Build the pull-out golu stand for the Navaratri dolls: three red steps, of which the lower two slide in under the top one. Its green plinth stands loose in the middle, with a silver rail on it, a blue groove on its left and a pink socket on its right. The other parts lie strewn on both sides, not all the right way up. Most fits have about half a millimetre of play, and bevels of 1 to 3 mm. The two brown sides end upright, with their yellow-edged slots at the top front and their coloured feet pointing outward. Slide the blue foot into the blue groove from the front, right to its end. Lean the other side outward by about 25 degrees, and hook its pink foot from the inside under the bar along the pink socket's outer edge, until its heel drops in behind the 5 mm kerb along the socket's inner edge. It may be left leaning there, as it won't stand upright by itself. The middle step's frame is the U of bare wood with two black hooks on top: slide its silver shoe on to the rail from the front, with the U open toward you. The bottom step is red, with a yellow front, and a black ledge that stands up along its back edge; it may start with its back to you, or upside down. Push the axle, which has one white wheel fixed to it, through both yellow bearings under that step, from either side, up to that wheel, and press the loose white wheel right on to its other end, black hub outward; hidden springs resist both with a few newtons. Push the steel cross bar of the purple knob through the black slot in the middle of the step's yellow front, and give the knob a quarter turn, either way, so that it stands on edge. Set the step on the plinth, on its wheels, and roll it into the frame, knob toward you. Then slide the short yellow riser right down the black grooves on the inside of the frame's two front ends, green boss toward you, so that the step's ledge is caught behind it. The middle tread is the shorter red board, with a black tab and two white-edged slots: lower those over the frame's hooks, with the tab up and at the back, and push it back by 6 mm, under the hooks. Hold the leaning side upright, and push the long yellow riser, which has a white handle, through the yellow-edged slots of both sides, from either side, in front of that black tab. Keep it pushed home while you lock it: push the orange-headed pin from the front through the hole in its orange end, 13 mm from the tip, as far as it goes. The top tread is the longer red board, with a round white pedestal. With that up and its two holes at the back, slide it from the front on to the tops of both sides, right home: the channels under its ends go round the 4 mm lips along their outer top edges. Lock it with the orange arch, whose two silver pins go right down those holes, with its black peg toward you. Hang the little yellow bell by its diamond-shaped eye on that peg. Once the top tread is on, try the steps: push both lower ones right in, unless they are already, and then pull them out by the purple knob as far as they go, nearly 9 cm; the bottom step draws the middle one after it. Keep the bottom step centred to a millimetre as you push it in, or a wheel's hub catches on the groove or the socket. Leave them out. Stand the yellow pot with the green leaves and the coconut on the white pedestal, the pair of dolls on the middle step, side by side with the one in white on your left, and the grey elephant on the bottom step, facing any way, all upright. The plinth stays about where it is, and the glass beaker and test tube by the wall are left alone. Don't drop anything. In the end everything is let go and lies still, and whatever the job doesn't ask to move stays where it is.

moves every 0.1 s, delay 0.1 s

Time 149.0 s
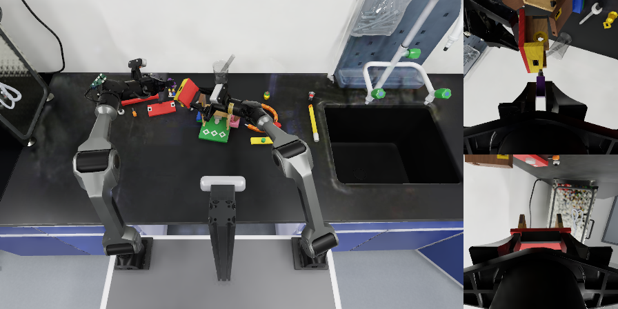C561 R472707425408508538463510408058 L452691430564544563425555537011

L503498504500499495490
L502500502
hold
hold
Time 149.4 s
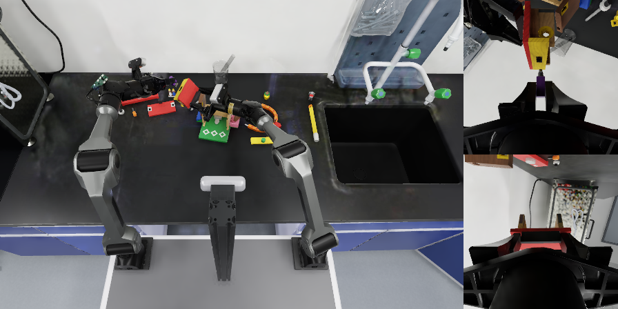C561 R472707425408508538463510408058 L453691431565541564427558536011

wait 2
L502506500499501501490
L503512500498501502490
L504514501498502502490
L504513501498502502490
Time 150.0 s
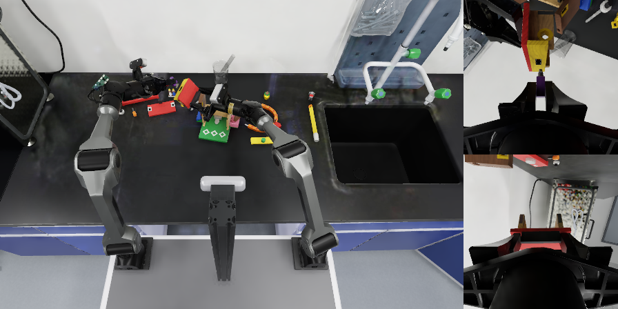C561 R472707425408508538463510408058 L454693431566542563428559536011

L504510500
L504507499
L504504499
L505505498
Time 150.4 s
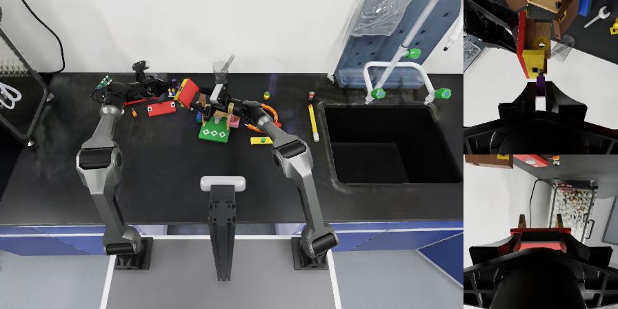C561 R472707425408508538463510408058 L455695432566543562427558536011

L504504498
R500498499 L503503497
R499497499 L503500497
R499497499 L503498496
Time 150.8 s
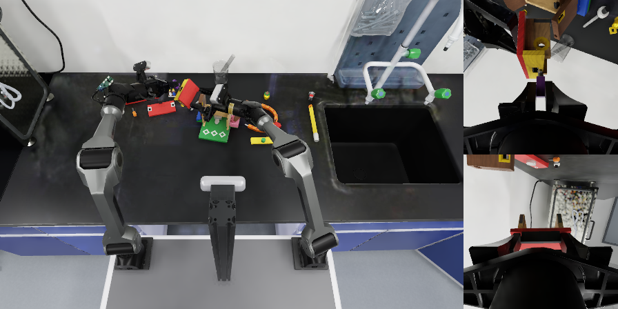C561 R472708425408508538462510408058 L455696432565544562427558536011

R499497499 L504497494
R499497499 L506497493
R499498499 L506496491
R500498499 L507495490
R500498499 L507496491
R500498499 L506496493
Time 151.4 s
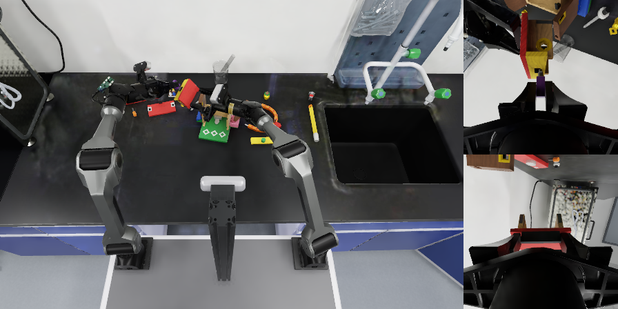C561 R472708425408508538463510408058 L456695431565544562427558536011

R499498499 L505497494
R499498499 L503498495
L500499497
L498499499
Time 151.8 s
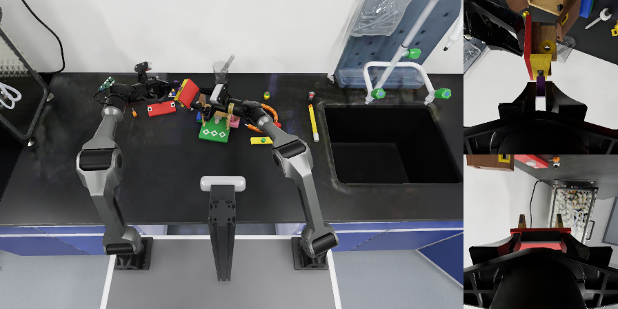C561 R472708425408508538463510408058 L456695431565544562427558536011

L496501501500501499490
L498501501
L501502501
L501502500
L499503500
L500503500
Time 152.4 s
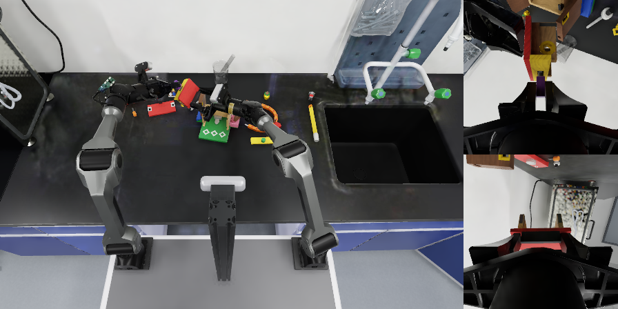C561 R472707425408508538463510408058 L457695431566543562427558537011

L500503500
L500502500
L500502500
L500502500
L499502500
L499502501
L499502501
hold
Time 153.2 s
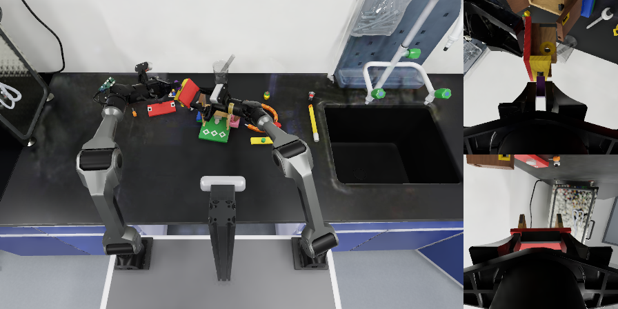C561 R472707425408508538462510408058 L457696431566543562428558537011

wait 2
R499496498501500501490 L503504500
R498493498 L506508499498501500490
R498494498 L506508499
R500494498 L506508498
R500494498 L506507498
R499493498 L506507498
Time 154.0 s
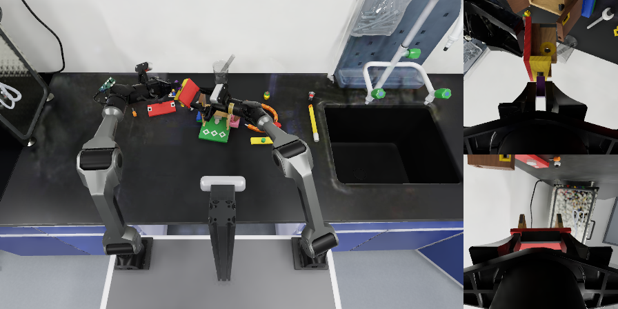C561 R473708425408508539462510408058 L457696431566543562428558537011

R499493497502502501490 L505504498498499500490
R498493497504504501490 L505502497496497501490
R497493497505505501490 L505502497495496501490
R497493496505505501490 L503502496495495502490
